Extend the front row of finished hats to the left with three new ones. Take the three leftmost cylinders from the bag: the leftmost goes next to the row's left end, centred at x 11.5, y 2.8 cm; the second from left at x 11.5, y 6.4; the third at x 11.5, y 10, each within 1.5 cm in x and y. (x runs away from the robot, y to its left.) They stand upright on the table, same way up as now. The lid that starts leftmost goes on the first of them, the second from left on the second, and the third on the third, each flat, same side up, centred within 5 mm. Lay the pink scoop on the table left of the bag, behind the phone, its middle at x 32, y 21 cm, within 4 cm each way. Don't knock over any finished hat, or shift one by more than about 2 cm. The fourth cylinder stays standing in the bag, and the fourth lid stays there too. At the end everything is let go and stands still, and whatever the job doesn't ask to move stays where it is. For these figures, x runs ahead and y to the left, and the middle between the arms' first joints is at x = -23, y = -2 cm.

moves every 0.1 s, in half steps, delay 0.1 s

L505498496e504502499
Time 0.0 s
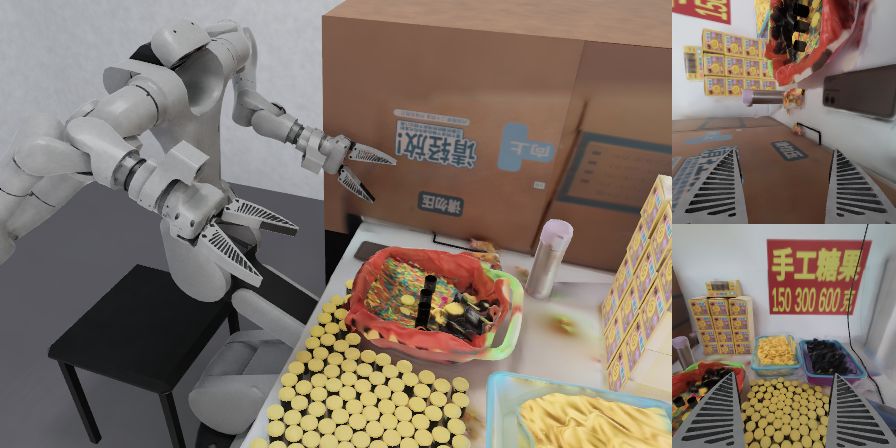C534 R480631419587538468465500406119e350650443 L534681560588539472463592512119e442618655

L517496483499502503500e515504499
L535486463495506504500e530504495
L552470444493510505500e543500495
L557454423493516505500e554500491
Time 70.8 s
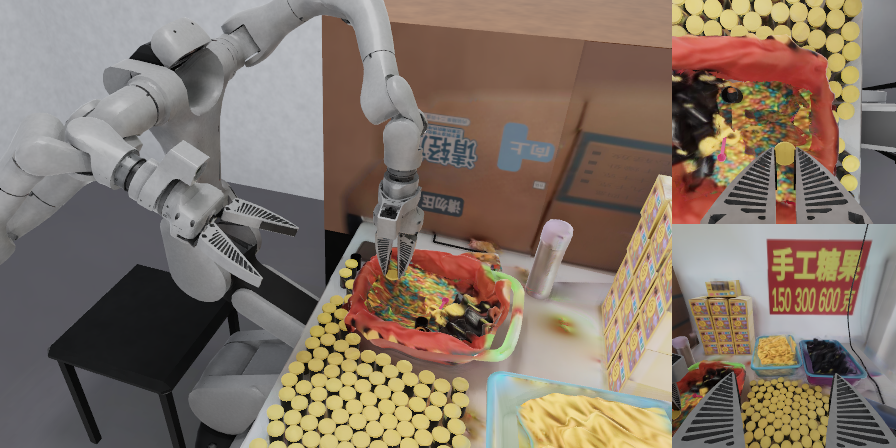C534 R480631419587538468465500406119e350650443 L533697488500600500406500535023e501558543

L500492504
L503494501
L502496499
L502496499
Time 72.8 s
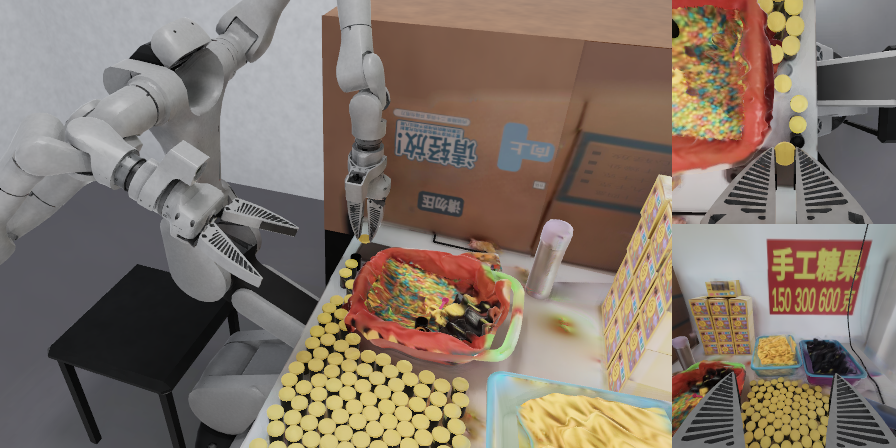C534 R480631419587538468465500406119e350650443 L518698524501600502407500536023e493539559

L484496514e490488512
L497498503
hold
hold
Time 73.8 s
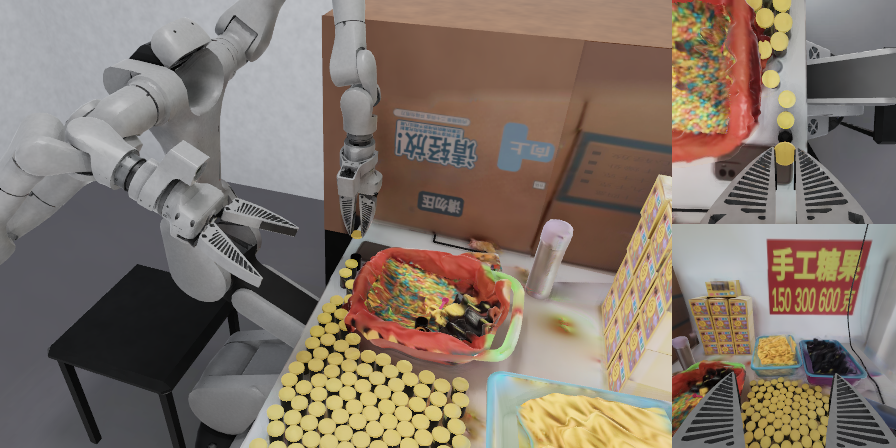C534 R480631419587538468465500406119e350650443 L515699527501600500406501535023e492538561

L496550500
L496544501
L496534501
L497528499
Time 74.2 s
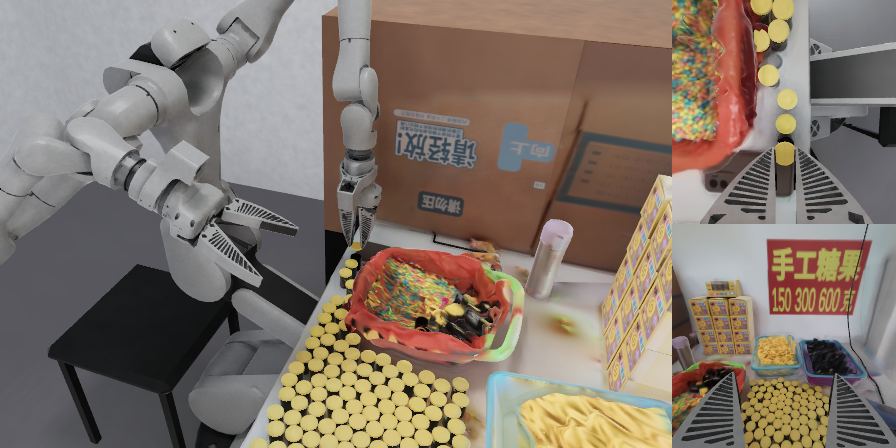C534 R480631419587538468465500406119e350650443 L515707527501600500406501535023e497543557

L498524501
L498520501
L498514501
L500514500e514512503
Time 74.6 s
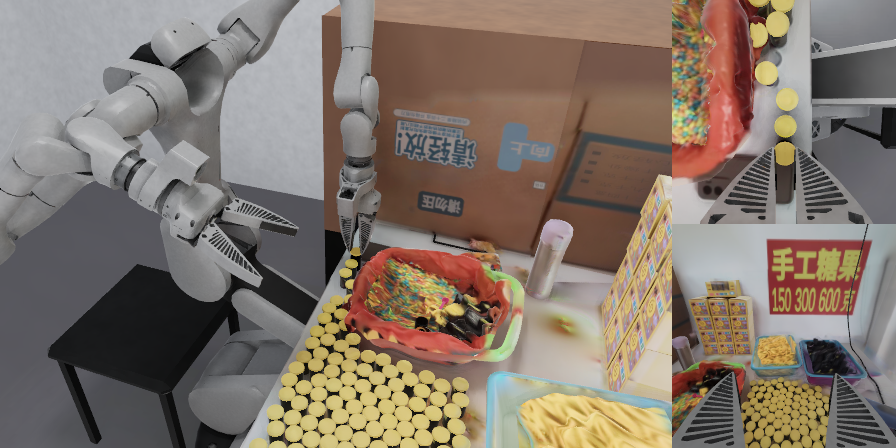C534 R480631419587538468465500406119e350650443 L515711527501600500406500535023e499546556

L500516500e515514505
L500516500
L500512500
L500506500
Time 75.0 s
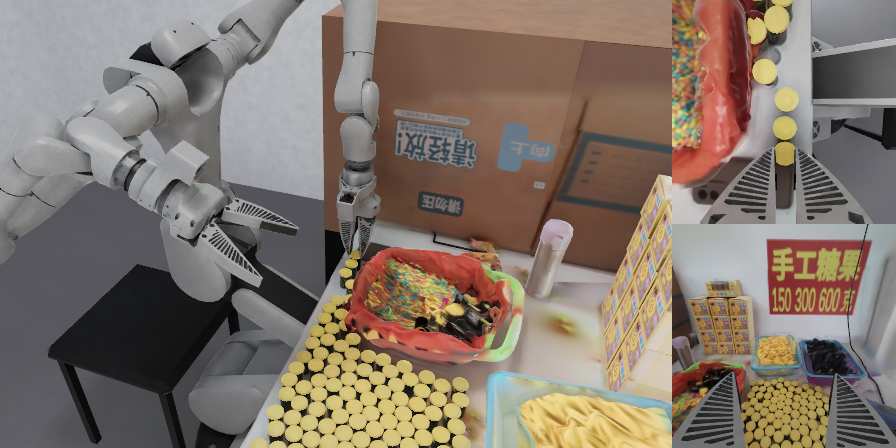C534 R480631419587538468465500406119e350650443 L514714527500600500406500534023e501548556

hold
hold
hold
L502502499500500500516
L502502499500500500516
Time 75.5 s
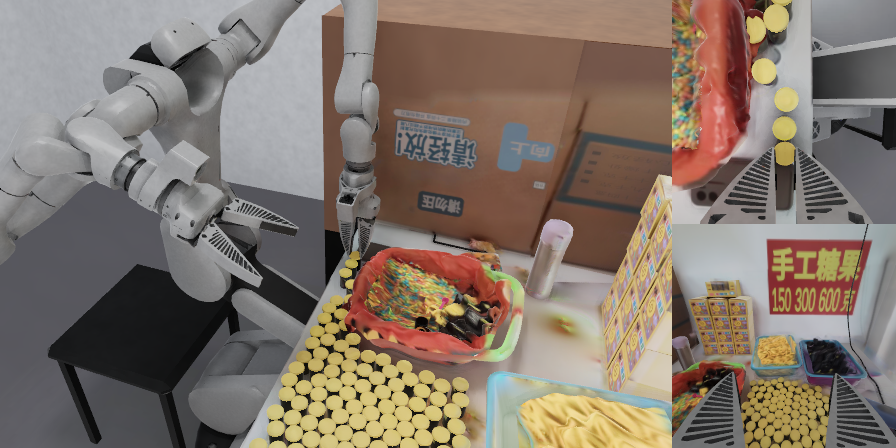C534 R480631419587538468465500406119e350650443 L514714527500600500406500534025e501549556

L502500499500500500511
L501500502
hold
hold
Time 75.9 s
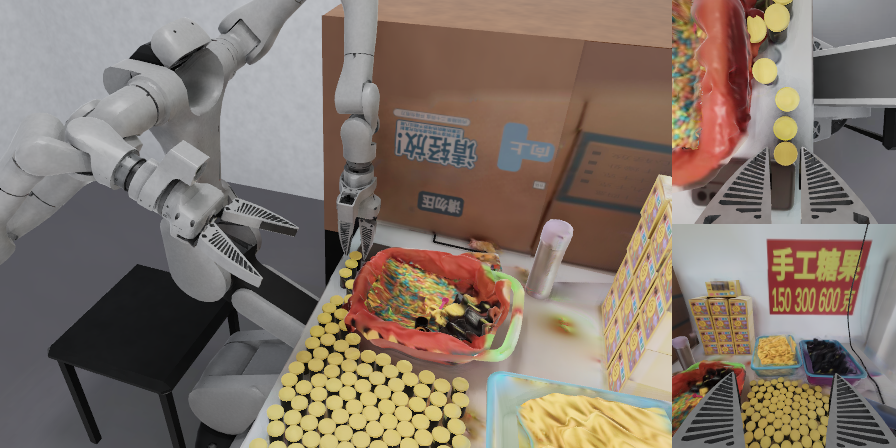C534 R480631419587538468465500406119e350650443 L515714527500600500406500534038e501548556

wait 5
L500472500
L500444500500504500500
L513412489499508498500
L525396480499510498500
L544428464499508498500
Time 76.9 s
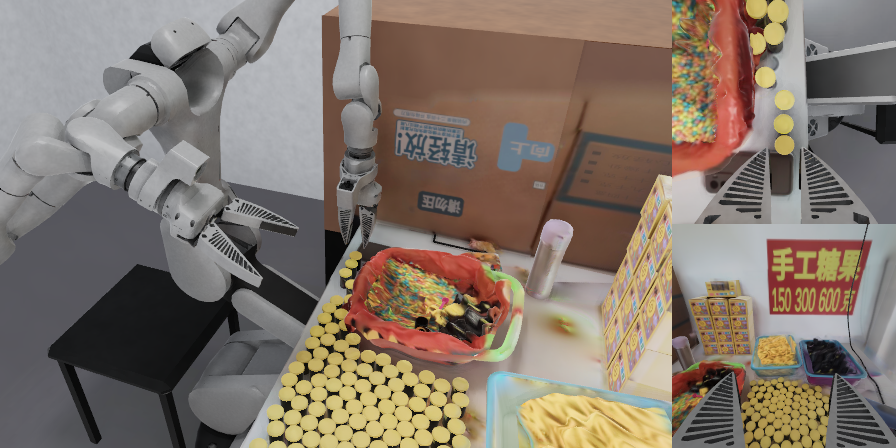C534 R480631419587538468465500406119e350650443 L515703526499600501408499538038e496542559

L561468452
L562490449499504498500
L536498470
L533500468501506502496
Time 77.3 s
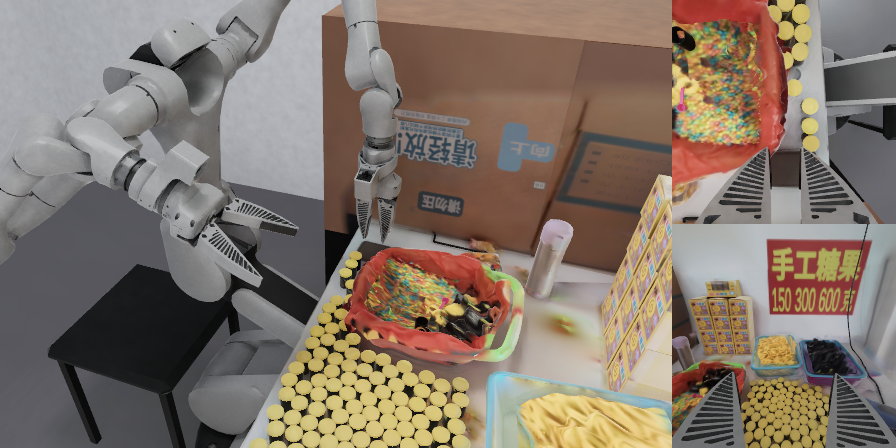C534 R480631419587538468465500406119e350650443 L526695518501600500409501541038e494541558

L542502457501506502500
L553502446498506501500
L532504465
L532504465500504500500
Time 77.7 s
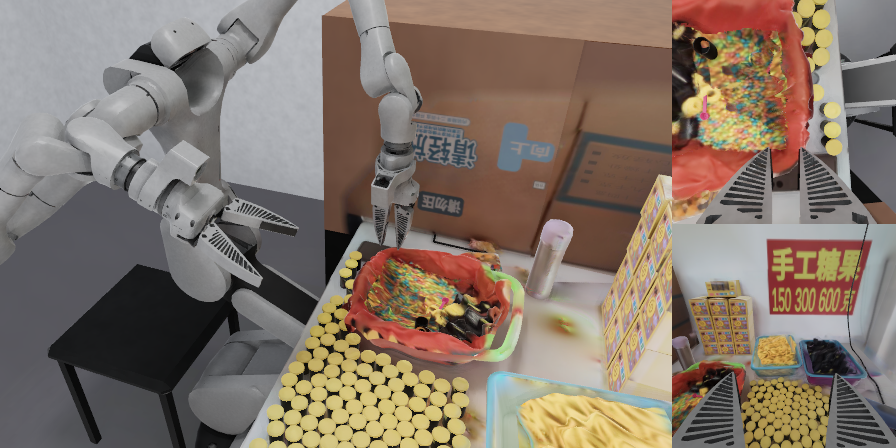C534 R480631419587538468465500406119e350650443 L535695511501600500410501544034e497545553

L543502456501506502500
L553502446499506503500
L532504465
L532508465500504500500
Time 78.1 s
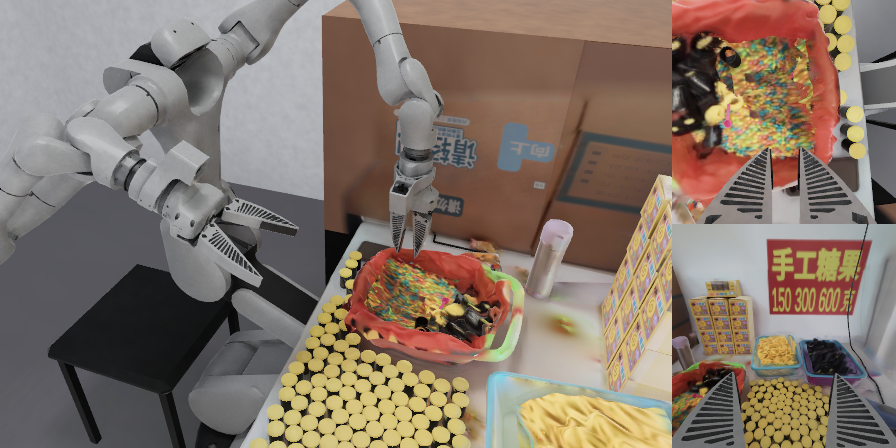C534 R480631419587538468465500406119e350650443 L544695503500600500412500547034e499551548

L542510459500506500500
L551514449500508500500
L531512467
L527522469
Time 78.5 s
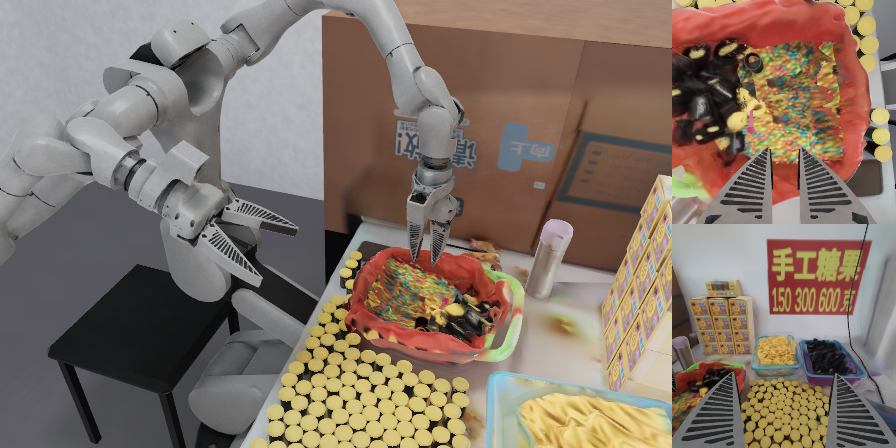C534 R480631419587538468465500406119e350650443 L553696496501600500413501550034e501559542

L531526469
L531528467
L522526473
L516522479
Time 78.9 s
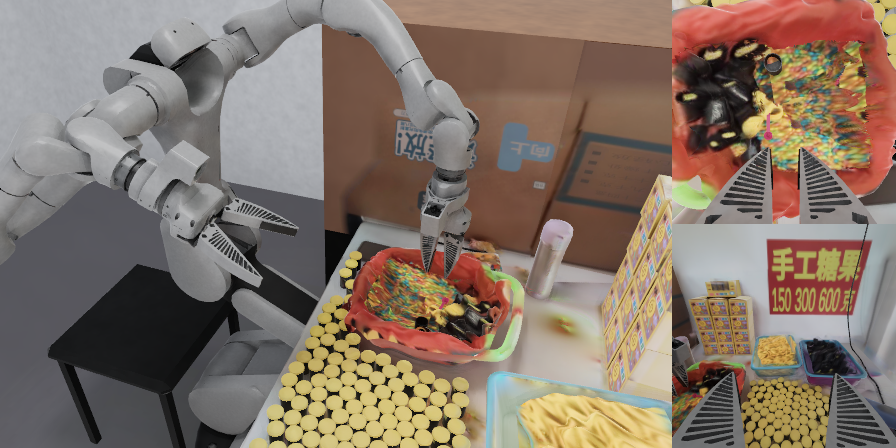C534 R480631419587538468465500406119e350650443 L559700490501600500413501550034e503568537

L512518485
L510516486
L506514487
L503512490
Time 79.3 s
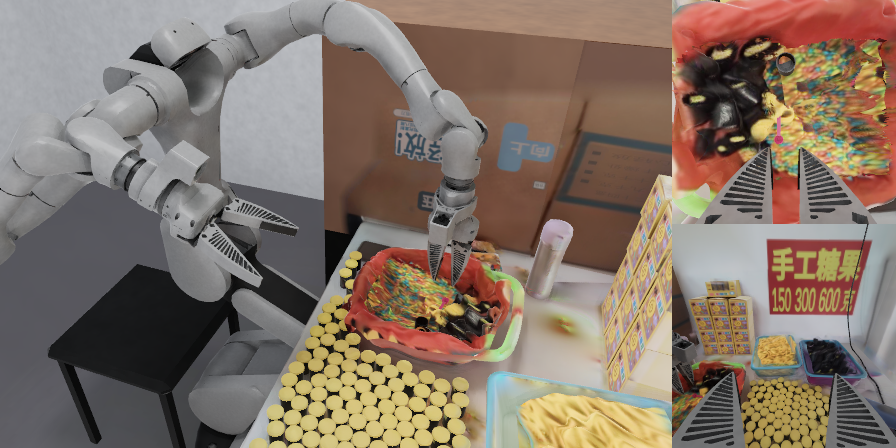C534 R480631419587538468465500406119e350650443 L563703487501600500413501550034e504574534

L504510492
L504510492
L504510492
L504508492
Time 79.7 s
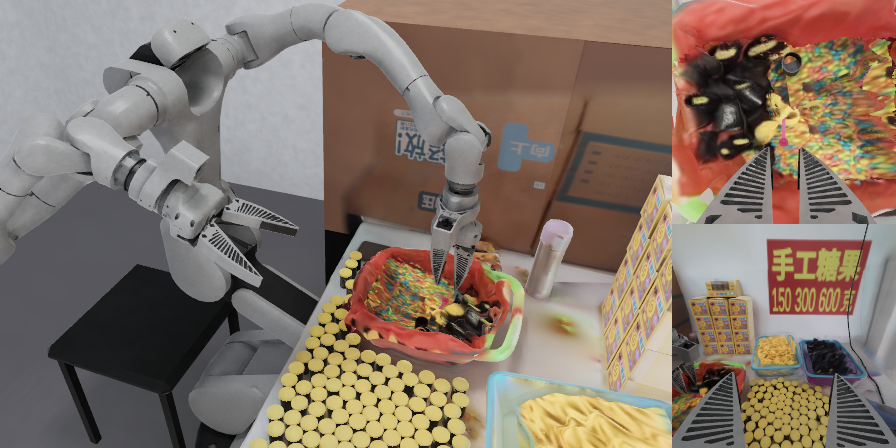C534 R480631419587538468465500406119e350650443 L564705486501600500413501550034e504578533

L500506494
L497504497e506506504
L495502498e507502506
L494502502
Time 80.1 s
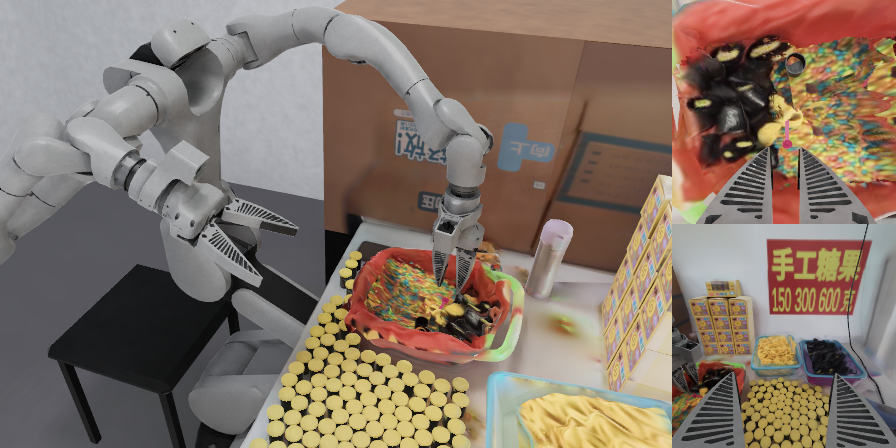C534 R480631419587538468465500406119e350650443 L565705485501600500414501551034e504580532

L494502502
L496502500
hold
hold
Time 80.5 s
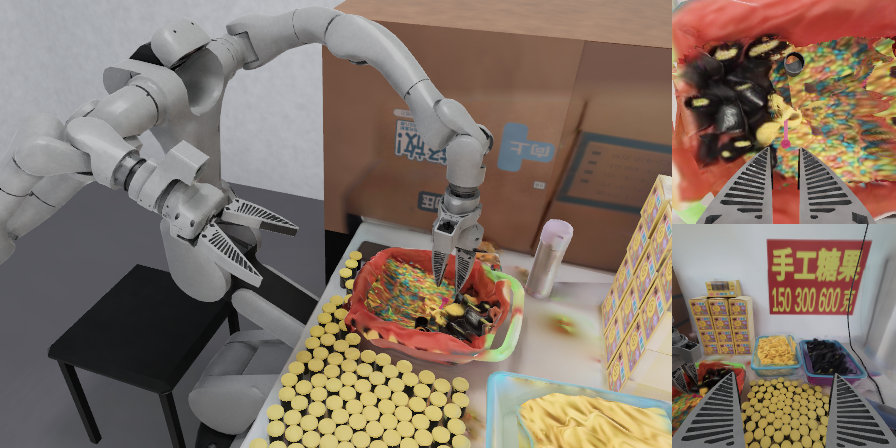C534 R480631419587538468465500406119e350650443 L565706485501600500414501550034e505580533

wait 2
L497518499
L497540499
L500544500
L500538500
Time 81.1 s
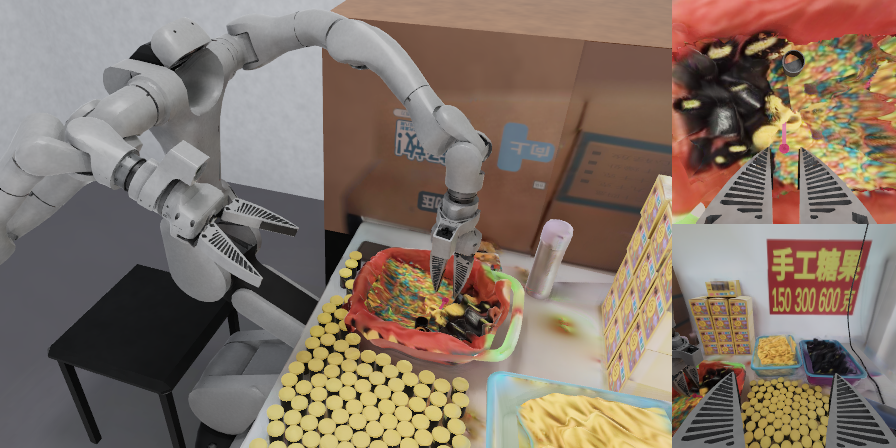C534 R480631419587538468465500406119e350650443 L564710485500600500413500550034e505582533

L503530501
L503526501
L504514500500502500495
L504506499500502500495
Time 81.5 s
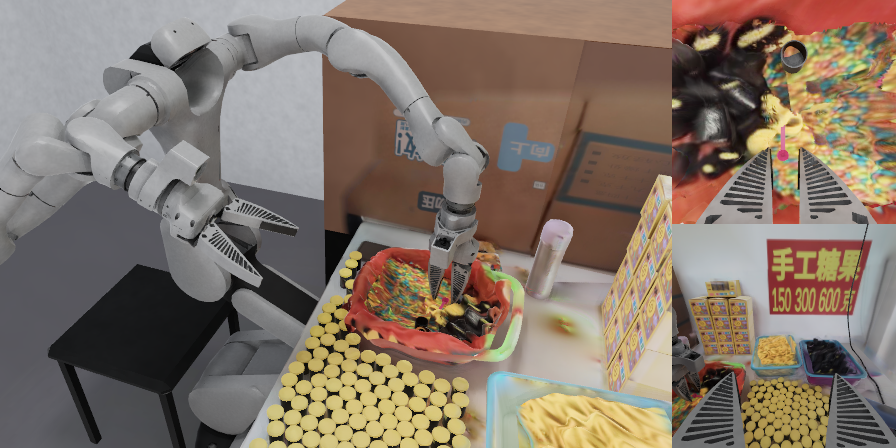C534 R480631419587538468465500406119e350650443 L563715485500600500413500550033e506586532

L503502501499500498491
L501502502501500497491
L504498500500500500491
L504498500500500500491
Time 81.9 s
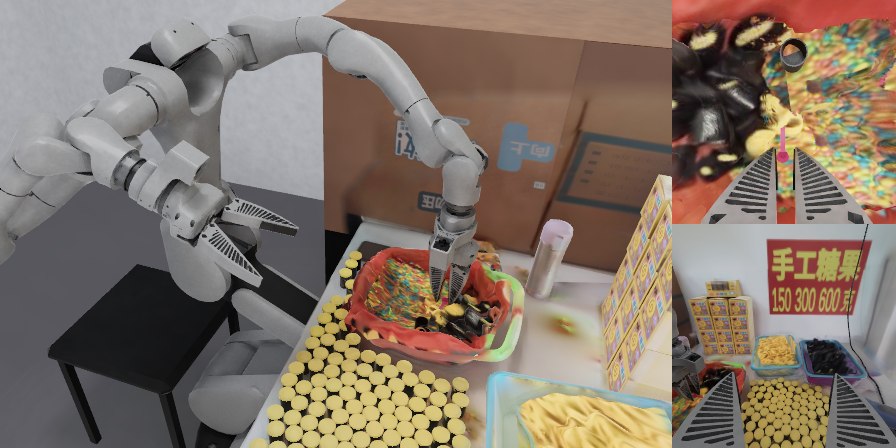C534 R480631419587538468465500406119e350650443 L564716485500600500413500550020e506587532

L501502502500502500491
L501502502502500499493
L504498500499500498494
L502498499500500500495e504498505
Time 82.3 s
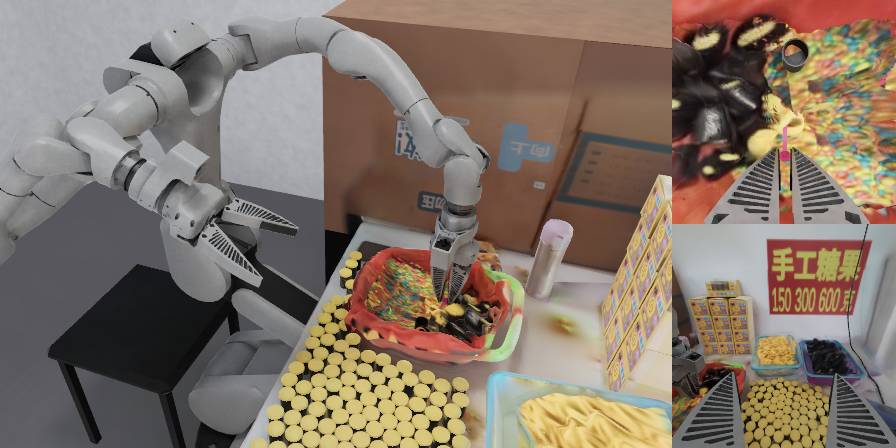C534 R480631419587538468465500406119e350650443 L564716485500600500414500550013e506587532

L500498500500500500495
L499482503500498500506
L498464501
L505434502
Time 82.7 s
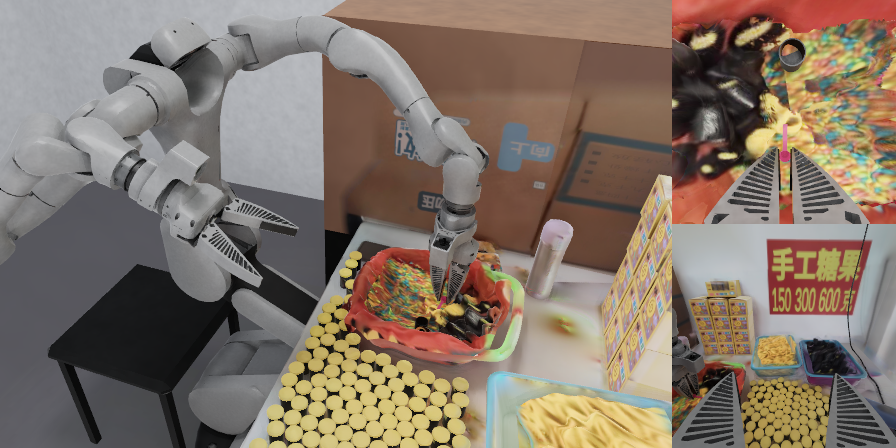C534 R480631419587538468465500406119e350650443 L564714486500600501414500550013e506585533

L500416506
L503414525
L504420539
L505440537
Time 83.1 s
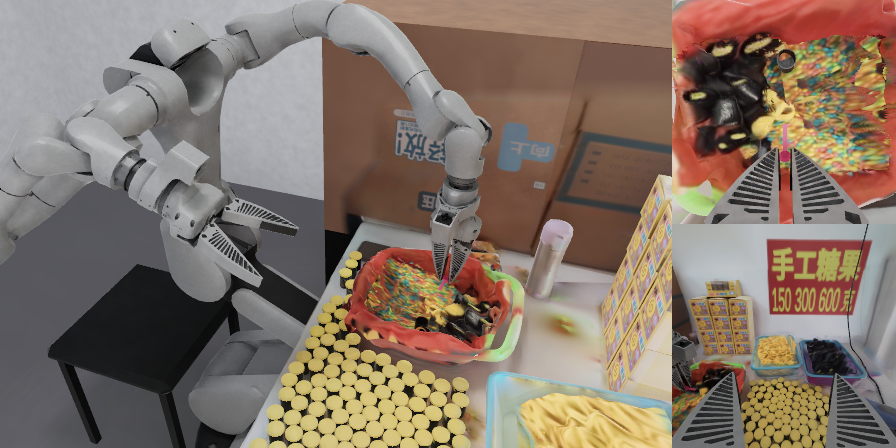C534 R480631419587538468465500406119e350650443 L563701490500600501414500550013e506574537

L506456528
L502478512
L502488499
L500496494
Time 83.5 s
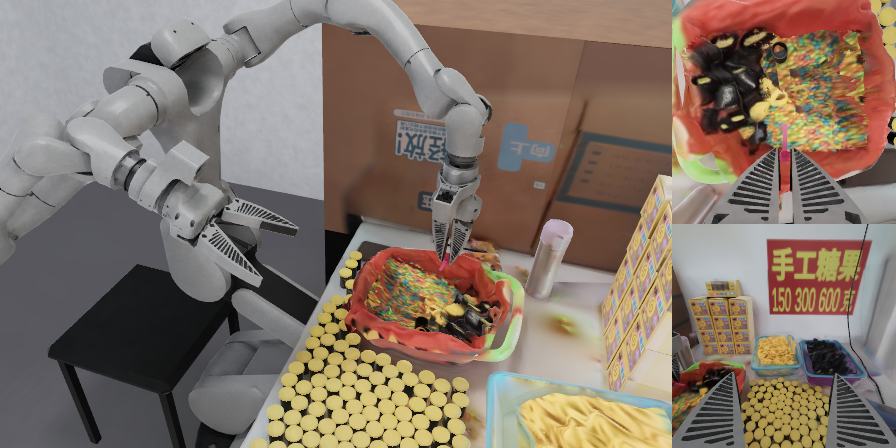C534 R480631419587538468465500406119e350650443 L564694495500600501413500550013e506566542

L500496494
L500496494
L500496494
L500496494
L500498496
hold
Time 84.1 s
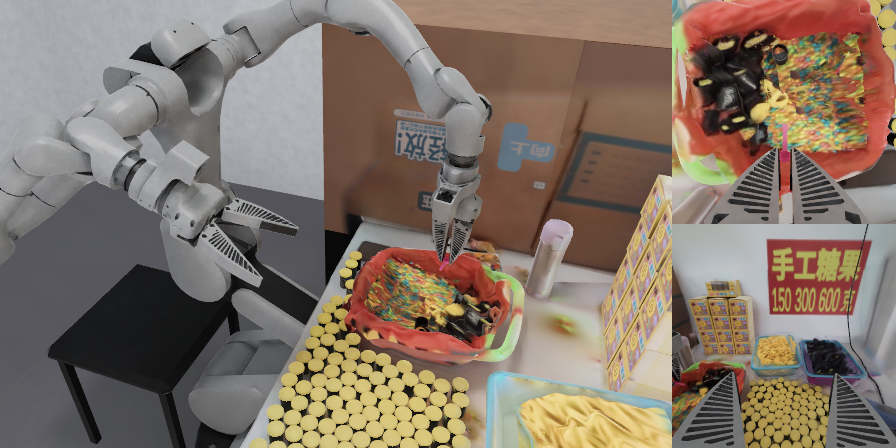C534 R480631419587538468465500406119e350650443 L564694495500600500413500550013e506566542

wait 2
L512504543507496497500e498492507
L534510643520482490500e494470519
L547506730530470484500e490452531
L531492700526472488500e490456529
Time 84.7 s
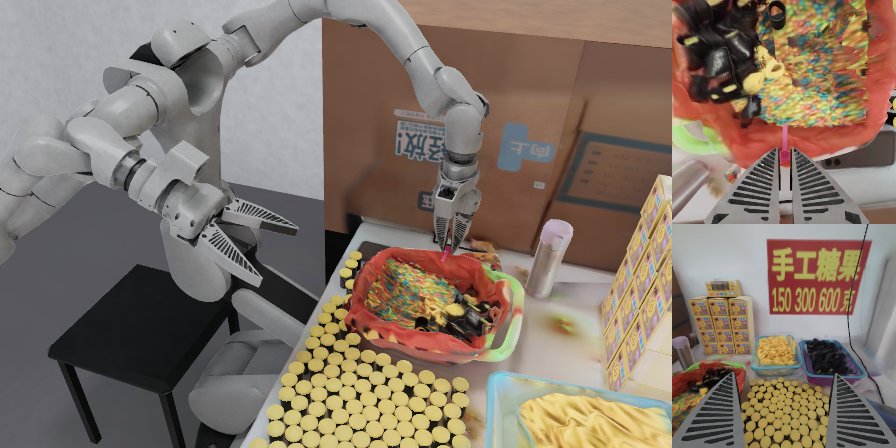C534 R480631419587538468465500406119e350650443 L569696513504599510410500543013e506564544

L509488593511486494500e493476515
L499494522
L499498503
L500500504
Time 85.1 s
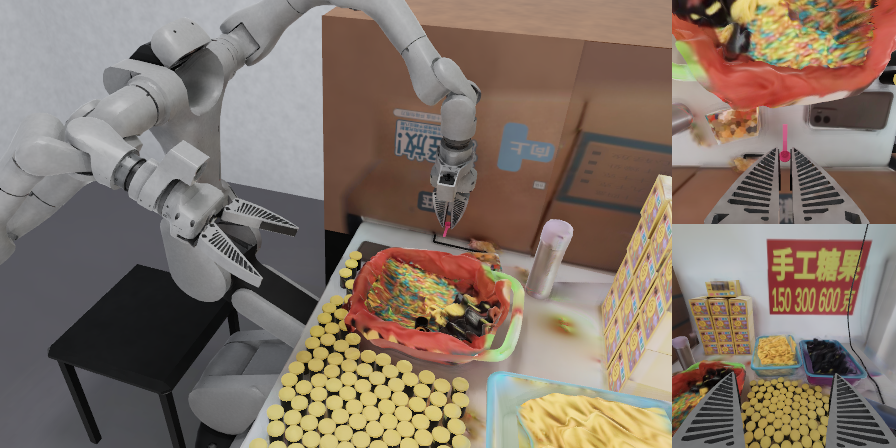C534 R480631419587538468465500406119e350650443 L571695531507598518407501536013e504559547

L500500504
L500500504
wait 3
L502520506
L503540509
L501564515
L501574515e539548518
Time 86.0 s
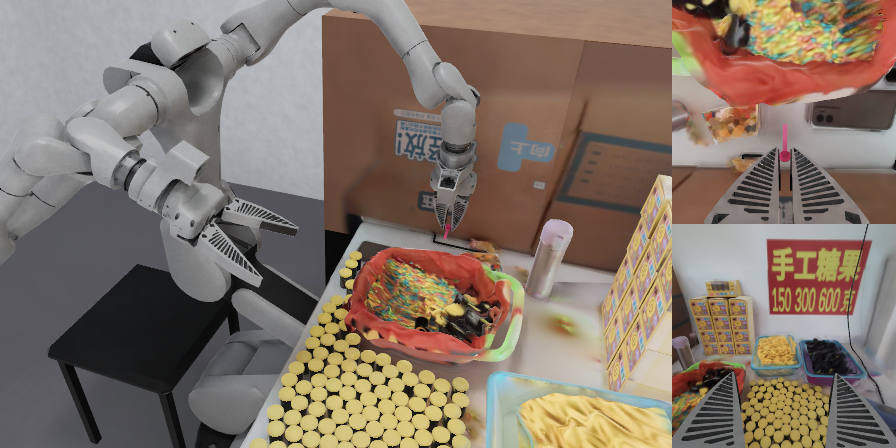C534 R480631419587538468465500406119e350650443 L572699533508598518406501535013e506561547

L500566511e536544523
L500562511
L500556506
L498548501
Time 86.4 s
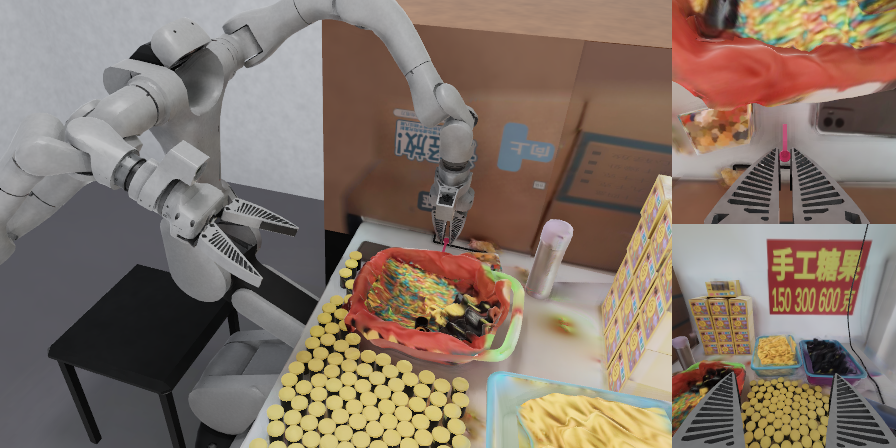C534 R480631419587538468465500406119e350650443 L573711535507598518406501534013e511568550

L498540501
L499524498e515522512
L499520498e514520514
L498522505
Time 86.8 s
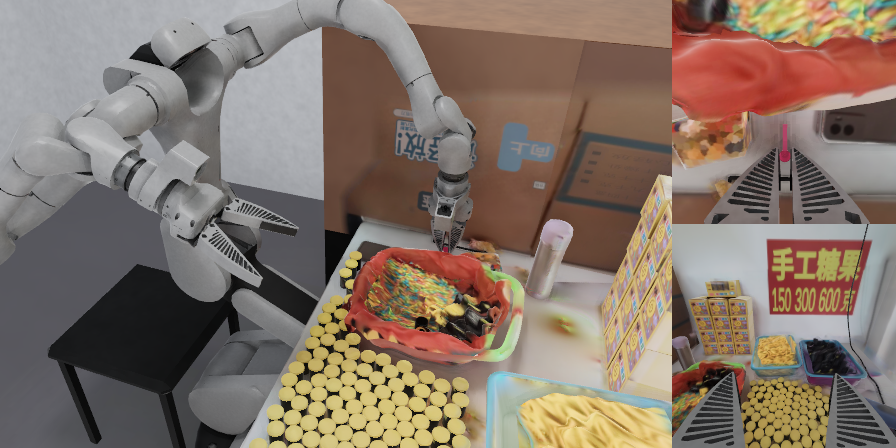C534 R480631419587538468465500406119e350650443 L573717534508598517406501535013e513573550

L497522503
L499518498
L499516498
L499516496
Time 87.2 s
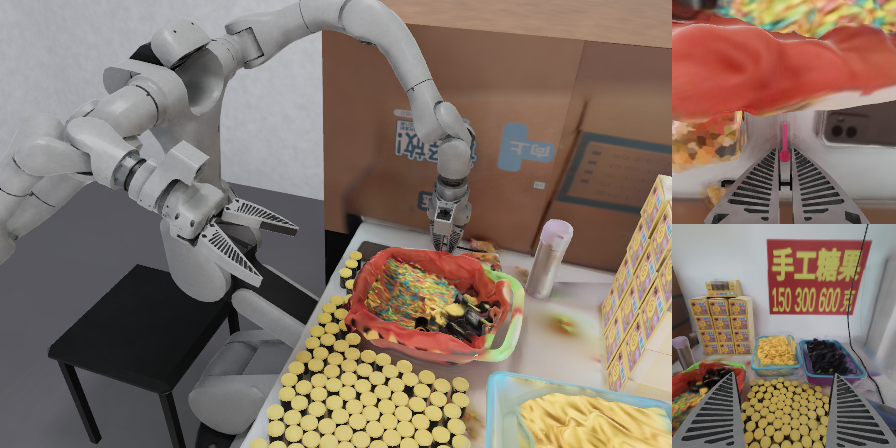C534 R480631419587538468465500406119e350650443 L572720535507598518406501534013e515575551

L500514496
L500514496
L500510496500502500518e507512506
L500506496500502500518e507508506
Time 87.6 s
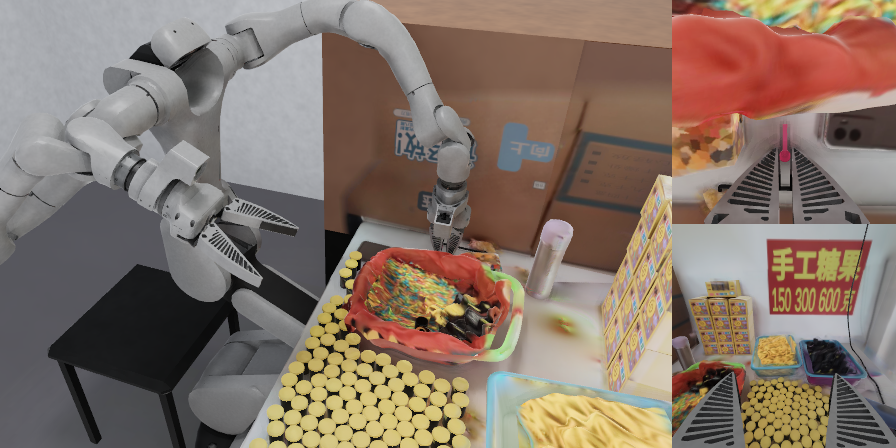C534 R480631419587538468465500406119e350650443 L573722535507598518406501535016e515577551

L497504503501500502512
L497502503
hold
hold
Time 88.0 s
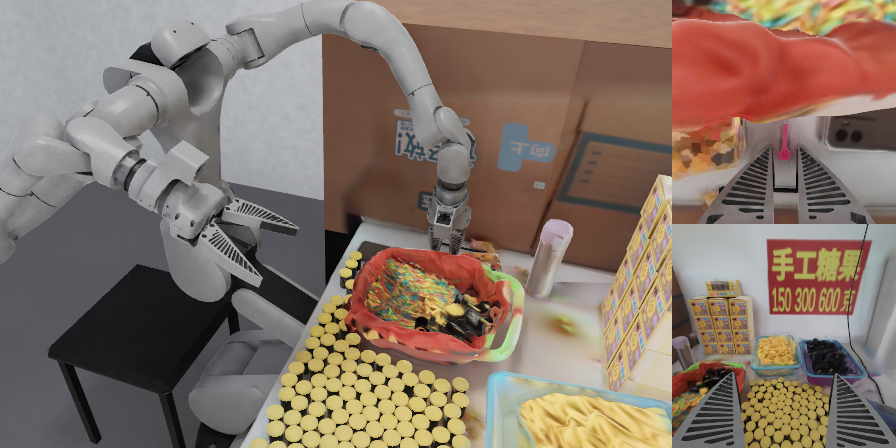C534 R480631419587538468465500406119e350650443 L573723535507598518406501535030e516577551

hold
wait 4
L499480496
L499458496
L502426493
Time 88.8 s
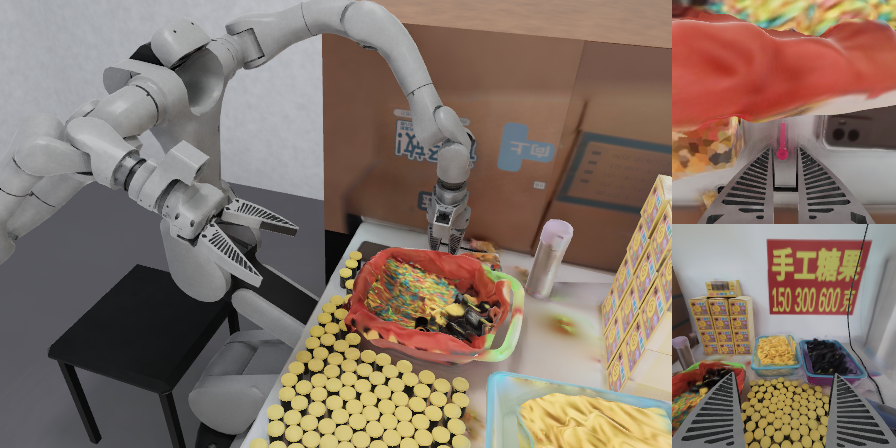C534 R480631419587538468465500406119e350650443 L572721535506598518406500535030e515576552

L502406493
L504398492
L504398492
L502420493
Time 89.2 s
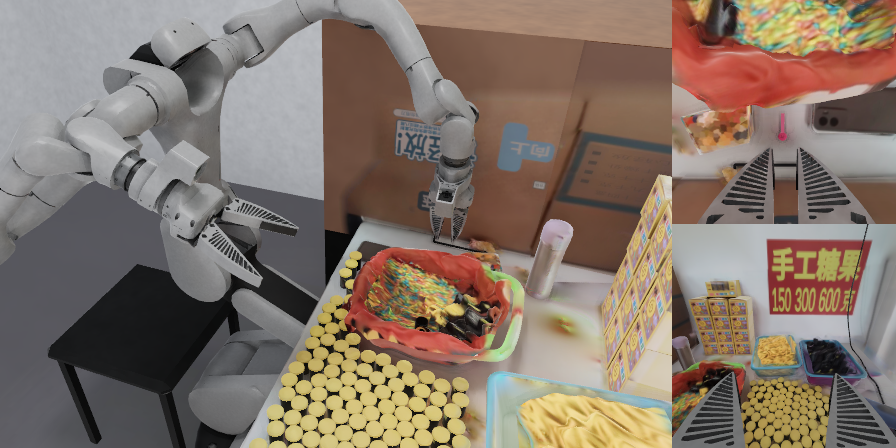C534 R480631419587538468465500406119e350650443 L572704534506598518407499536030e512565554

L502440495
L499468498
L499486498
L497496499
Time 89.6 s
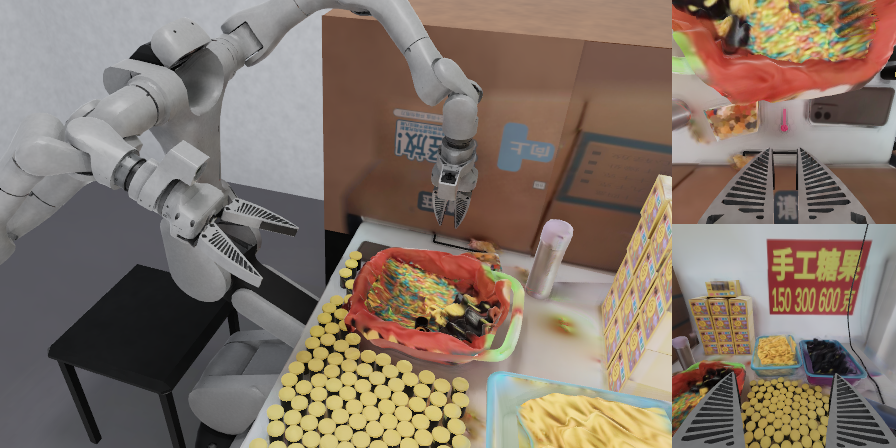C534 R480631419587538468465500406119e350650443 L572695533507598518407500536030e509559555

hold
hold
hold
hold
hold
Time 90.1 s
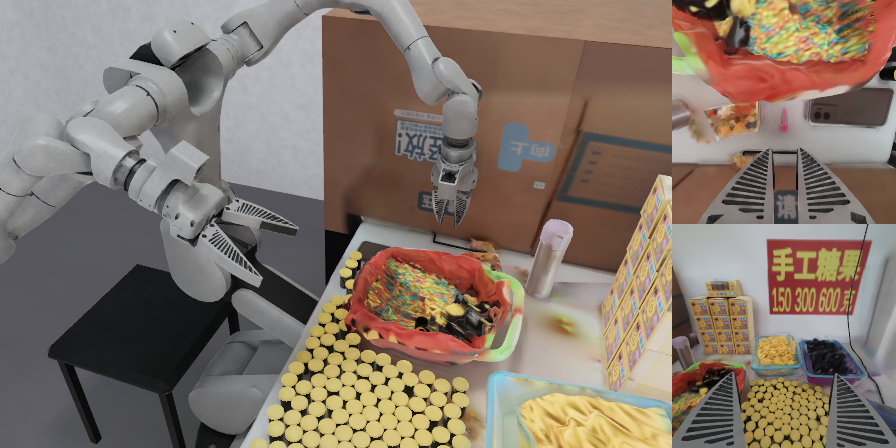C534 R480631419587538468465500406119e350650443 L572695533507598518406500535030e509559555

hold
hold
hold
hold
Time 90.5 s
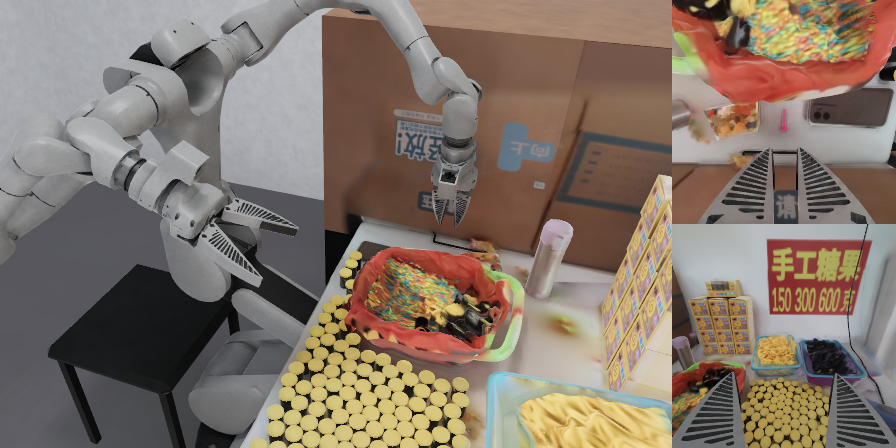C534 R480631419587538468465500406119e350650443 L572695533507598518406500535030e509559555

hold
hold
hold
hold
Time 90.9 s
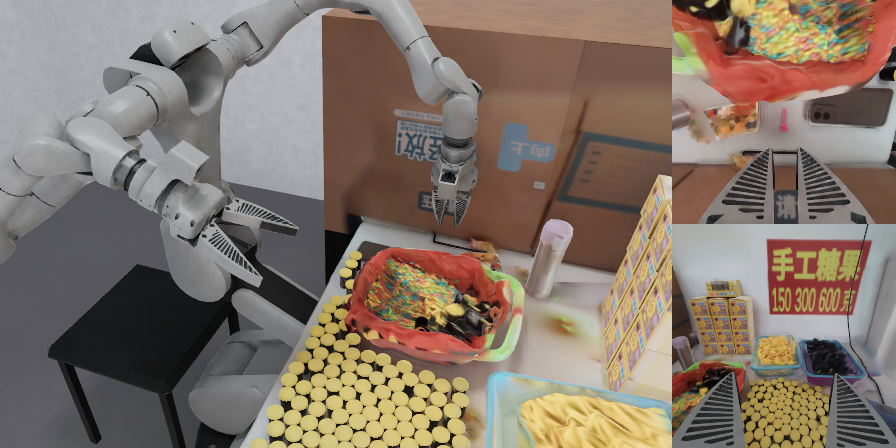C534 R480631419587538468465500406119e350650443 L572695533507598518406500535030e509559555

hold
hold
hold
hold
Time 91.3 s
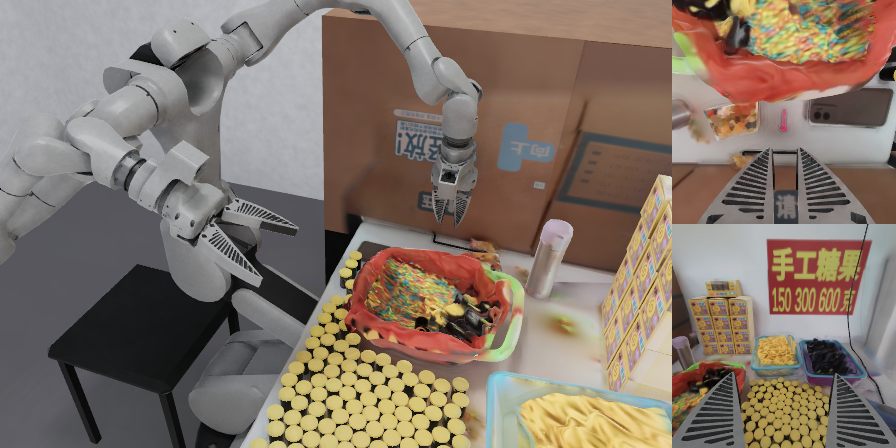C534 R480631419587538468465500406119e350650443 L572695533507598518406500535030e509559555

done
